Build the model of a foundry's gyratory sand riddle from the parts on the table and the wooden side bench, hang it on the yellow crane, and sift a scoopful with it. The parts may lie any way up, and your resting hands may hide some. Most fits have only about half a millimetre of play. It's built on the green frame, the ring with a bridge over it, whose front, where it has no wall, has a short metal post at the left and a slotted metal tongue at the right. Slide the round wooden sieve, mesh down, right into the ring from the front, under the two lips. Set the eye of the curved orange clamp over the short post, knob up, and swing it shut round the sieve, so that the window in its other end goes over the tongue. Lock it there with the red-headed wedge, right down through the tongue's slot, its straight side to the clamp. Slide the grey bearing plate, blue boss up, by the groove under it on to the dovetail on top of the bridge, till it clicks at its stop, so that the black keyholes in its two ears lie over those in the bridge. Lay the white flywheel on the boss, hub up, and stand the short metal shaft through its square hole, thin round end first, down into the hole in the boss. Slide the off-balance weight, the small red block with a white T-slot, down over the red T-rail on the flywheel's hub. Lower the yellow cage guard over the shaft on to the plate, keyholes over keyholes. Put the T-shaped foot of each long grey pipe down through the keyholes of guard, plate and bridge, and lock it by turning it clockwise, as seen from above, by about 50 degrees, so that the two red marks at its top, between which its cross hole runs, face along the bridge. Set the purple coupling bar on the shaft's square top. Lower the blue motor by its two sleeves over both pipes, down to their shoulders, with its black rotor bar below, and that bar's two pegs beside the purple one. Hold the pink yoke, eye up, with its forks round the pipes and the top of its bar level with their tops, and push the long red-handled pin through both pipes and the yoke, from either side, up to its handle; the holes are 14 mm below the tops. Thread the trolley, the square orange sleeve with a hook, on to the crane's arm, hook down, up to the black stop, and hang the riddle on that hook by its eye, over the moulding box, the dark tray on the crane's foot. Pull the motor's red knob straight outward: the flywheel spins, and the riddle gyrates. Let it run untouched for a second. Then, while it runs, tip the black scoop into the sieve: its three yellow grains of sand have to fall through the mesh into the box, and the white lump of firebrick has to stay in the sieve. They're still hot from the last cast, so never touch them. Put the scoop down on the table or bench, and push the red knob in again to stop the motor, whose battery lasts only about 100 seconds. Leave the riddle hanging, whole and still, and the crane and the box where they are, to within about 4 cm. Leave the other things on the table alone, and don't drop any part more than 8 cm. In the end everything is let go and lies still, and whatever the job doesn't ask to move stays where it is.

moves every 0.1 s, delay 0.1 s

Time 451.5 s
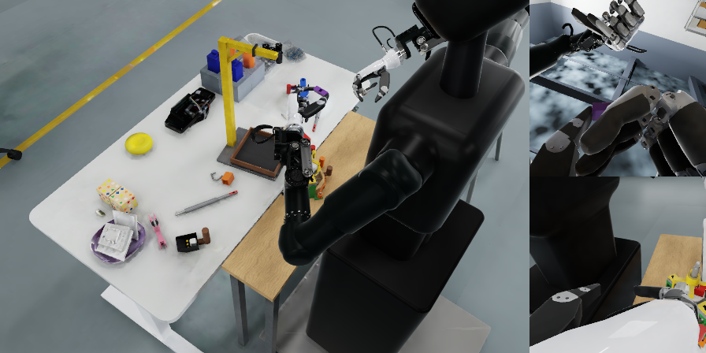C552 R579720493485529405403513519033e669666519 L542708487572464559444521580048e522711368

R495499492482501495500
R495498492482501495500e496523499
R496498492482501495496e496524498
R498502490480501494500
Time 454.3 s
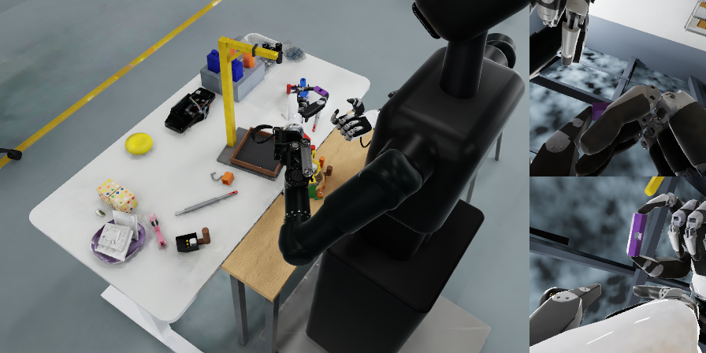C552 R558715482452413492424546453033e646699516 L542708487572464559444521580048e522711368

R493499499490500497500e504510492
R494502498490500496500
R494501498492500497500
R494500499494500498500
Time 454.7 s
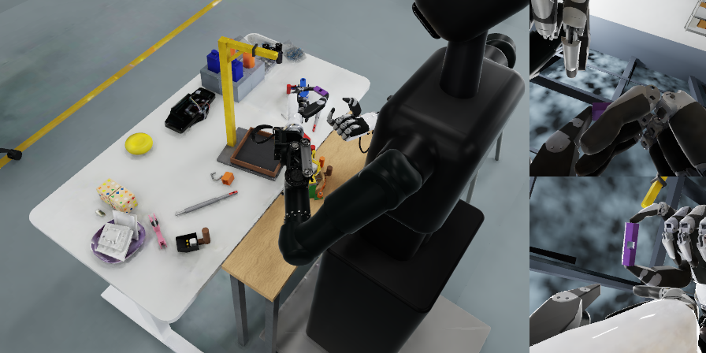C552 R555715482449414504425542448033e646702514 L542708487572464559444521580048e522711368

R495499500496500499500e505509492
R495499500497499500500e507510490
R498504499496500498500
R497503500496500498500
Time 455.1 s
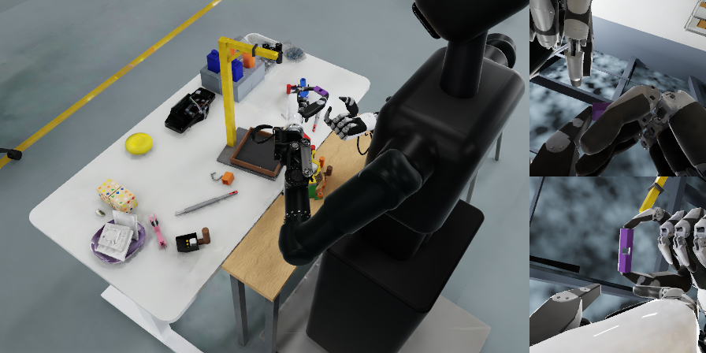C552 R553714483448415508426540446033e646705512 L542708487572464559444521580048e522711368

R496501501496500499500
R496500500e505508491
R496499501498500499500e507509490
R498505499496500497500
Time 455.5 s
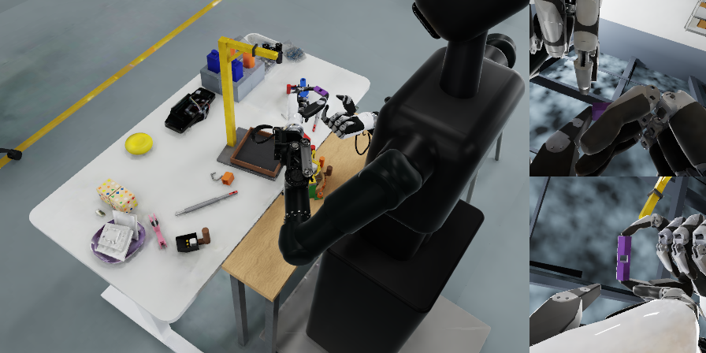C552 R551713484447416511426539445033e647706510 L542708487572464559444521580048e522711368

R497502500496500499500
R496500501497500499500
R496500501497500499500
R496499500497500499500e503506493
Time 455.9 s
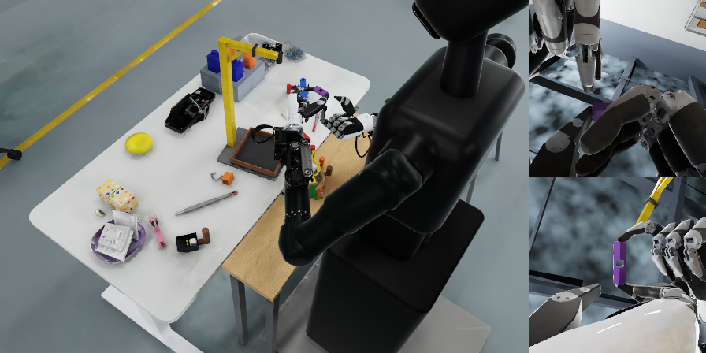C552 R549714484446418516427537443033e647708509 L542708487572464559444521580048e522711368

R497500499e504507492
R501503498
R501502498
hold
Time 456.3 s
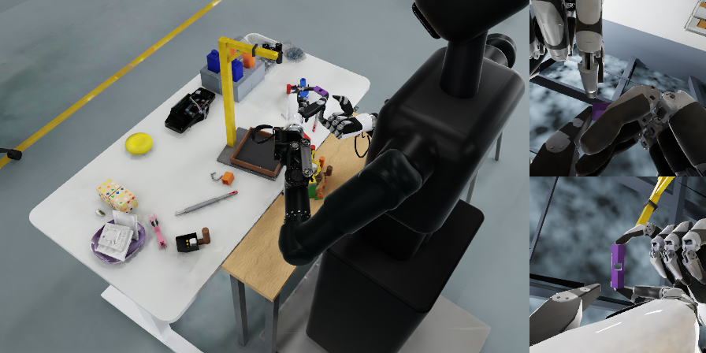C552 R549714484445418517427537442033e648709507 L542708487572464559444521580048e522711368

hold
R497496501
R494492503
R493488504
R492487503
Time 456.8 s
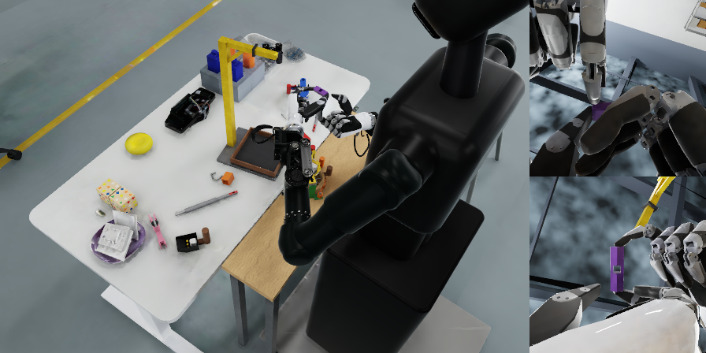C552 R547712485445419518427537442033e648709508 L542708487572464559444521580048e522711368

R492487503
R493487503
R496492502501500501468
R498497500501500501468
